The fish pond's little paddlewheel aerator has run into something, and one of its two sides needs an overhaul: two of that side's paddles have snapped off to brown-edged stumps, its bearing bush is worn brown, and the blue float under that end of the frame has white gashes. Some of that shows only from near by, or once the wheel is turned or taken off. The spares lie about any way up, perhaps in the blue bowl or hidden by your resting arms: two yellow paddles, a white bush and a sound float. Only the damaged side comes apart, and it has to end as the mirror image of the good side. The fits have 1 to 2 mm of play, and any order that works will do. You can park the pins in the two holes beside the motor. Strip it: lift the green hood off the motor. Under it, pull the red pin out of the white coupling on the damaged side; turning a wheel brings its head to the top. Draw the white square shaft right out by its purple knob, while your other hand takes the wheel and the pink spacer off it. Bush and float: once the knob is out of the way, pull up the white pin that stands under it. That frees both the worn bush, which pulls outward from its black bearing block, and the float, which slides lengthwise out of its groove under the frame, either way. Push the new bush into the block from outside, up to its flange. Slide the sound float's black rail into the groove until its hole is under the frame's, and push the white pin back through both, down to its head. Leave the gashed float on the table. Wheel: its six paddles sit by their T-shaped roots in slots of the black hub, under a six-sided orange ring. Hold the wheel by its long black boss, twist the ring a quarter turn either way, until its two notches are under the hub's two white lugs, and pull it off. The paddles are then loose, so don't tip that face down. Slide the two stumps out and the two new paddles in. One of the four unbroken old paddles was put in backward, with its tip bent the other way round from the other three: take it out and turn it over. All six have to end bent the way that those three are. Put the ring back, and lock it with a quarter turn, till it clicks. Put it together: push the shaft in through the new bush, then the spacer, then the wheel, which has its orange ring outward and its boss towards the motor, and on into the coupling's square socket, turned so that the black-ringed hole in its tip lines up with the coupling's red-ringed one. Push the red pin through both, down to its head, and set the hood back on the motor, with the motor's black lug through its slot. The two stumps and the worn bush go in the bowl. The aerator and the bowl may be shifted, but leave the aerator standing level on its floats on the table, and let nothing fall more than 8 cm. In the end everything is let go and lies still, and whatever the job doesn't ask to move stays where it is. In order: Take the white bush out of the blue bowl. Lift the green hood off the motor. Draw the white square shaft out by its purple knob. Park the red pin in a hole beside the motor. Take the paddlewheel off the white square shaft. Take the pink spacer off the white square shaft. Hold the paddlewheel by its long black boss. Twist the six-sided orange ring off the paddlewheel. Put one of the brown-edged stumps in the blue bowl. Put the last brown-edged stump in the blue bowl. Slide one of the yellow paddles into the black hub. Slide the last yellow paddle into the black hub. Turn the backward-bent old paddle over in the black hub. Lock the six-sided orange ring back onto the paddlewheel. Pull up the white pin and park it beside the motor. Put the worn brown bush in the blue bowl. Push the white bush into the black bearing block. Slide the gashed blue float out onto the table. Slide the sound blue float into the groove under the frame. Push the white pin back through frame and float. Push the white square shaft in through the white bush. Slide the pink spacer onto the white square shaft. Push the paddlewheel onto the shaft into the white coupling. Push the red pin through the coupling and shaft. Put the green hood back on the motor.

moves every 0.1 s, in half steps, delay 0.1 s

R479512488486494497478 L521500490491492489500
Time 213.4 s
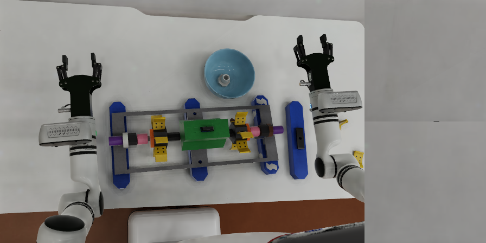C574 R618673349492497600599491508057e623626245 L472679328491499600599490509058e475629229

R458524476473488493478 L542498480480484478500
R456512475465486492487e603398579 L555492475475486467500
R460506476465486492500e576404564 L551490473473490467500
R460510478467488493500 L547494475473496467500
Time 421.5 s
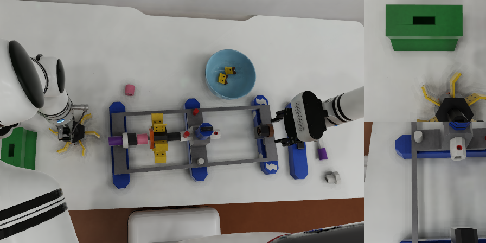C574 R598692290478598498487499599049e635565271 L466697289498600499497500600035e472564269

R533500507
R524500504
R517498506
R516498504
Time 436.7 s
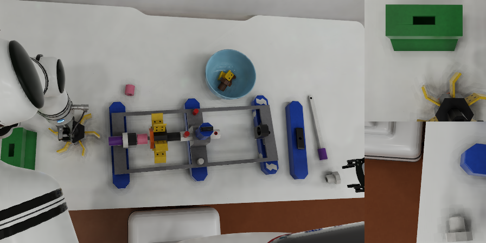C574 R657708260498600500483500599047e662572250 L466697289498600499497500600035e472564269

R491528505
R494528499
R494524495
R496518498
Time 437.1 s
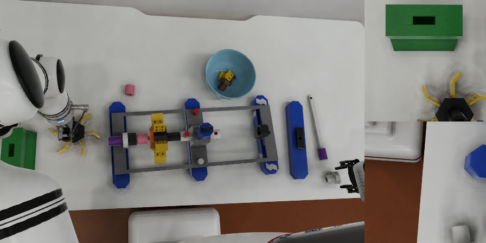C574 R656713261498600500483500599047e661577251 L466697289498600499497500600035e472564269

R496514500
R498514500
R498514502
R498516500
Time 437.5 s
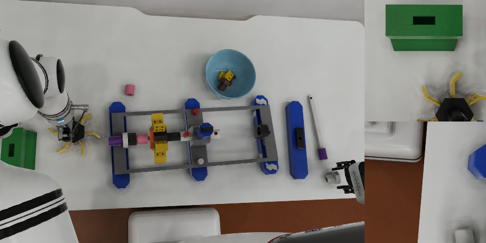C574 R655716260498600500483500599047e660580251 L466697289498600499497500600035e472564269

R498512498
R498504498
hold
R500500500502500500460
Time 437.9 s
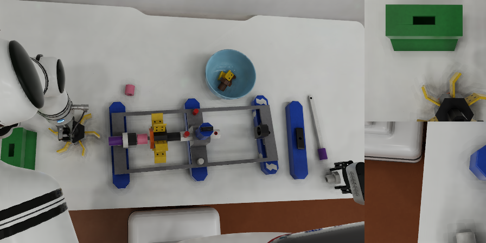C574 R655718260498600500483500599047e660582251 L466697289498600499497500600035e472564269

R500500500502500500460
R502500498500500500465
R502500498500500500465
R502500500500500500465
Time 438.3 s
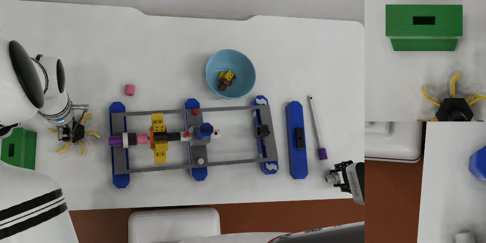C574 R655718260497600500483499599036e660582251 L466697289498600499497500600035e472564269

hold
hold
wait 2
R500468502
R498438502
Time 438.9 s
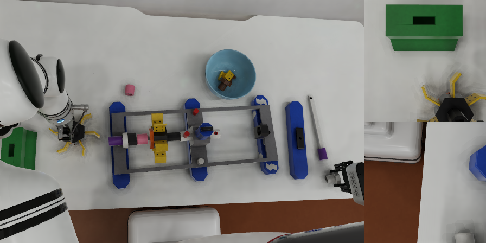C574 R655717260497600500483500599036e661581251 L466697289498600499497500600036e472564269

R477440530501502508490
R457456550503504514490
R456468538499506514490
R455480528497504512490
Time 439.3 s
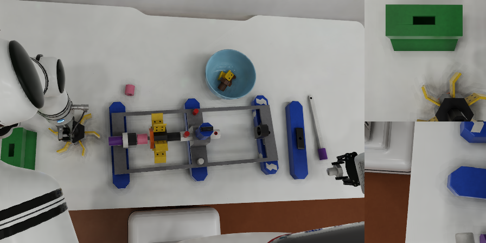C574 R648706265490599499485499599036e662574250 L466697289498600499497500600036e472564269

R446486541499504514490
R439490544499504514490
R435494544499504512490
R433496543499502512490
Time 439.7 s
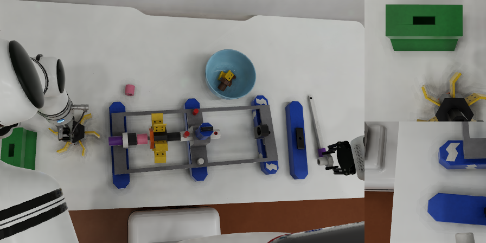C574 R639704273482598499488499599036e662575250 L466697289498600499497500600036e472564269

R433496545499502512490
R435498544499502512490
R431500543499500512490
R431500543499500510490
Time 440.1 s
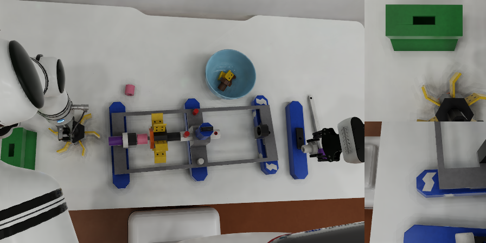C574 R627704281475597499490499599036e658578255 L466697289498600499497500600036e472564269

R431498541497500510490
R435498542499500510490
R444500535499500510490
R453500525499500508490
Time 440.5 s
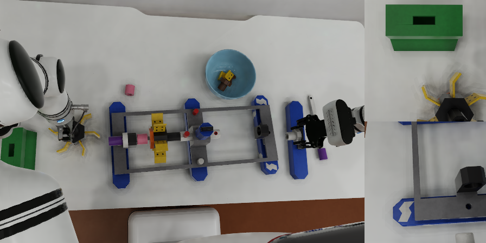C574 R616704290469595498491499600036e653583259 L466697289498600499497500600036e472564269

R471498513
R471498505
R472498503
R467498505
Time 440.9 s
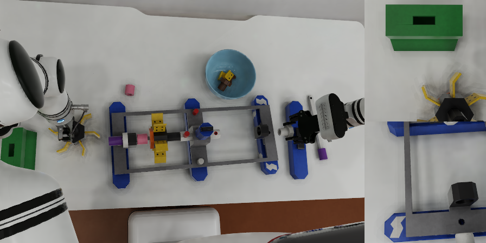C574 R611704292467594498491500600036e650585261 L466697289498600499497500600036e472564269

R474500503500500502490
R478500502e496508502
R480498502
R480500500
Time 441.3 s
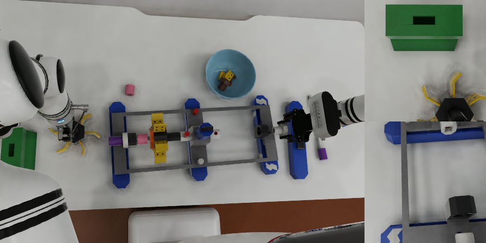C574 R607704293467594498492499600036e649585262 L466697289498600499497500600036e472564269

R478500500
R484498502
R490500501
R494500501
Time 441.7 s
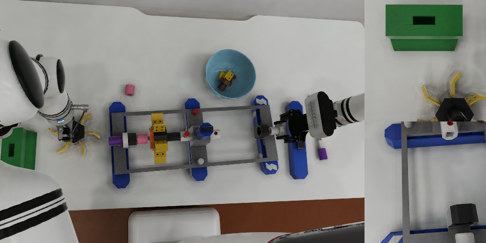C574 R605704292466594497492500600036e648585263 L466697289498600499497500600036e472564269

R494500501
R496500502
R496498502
R496498502
R496500502
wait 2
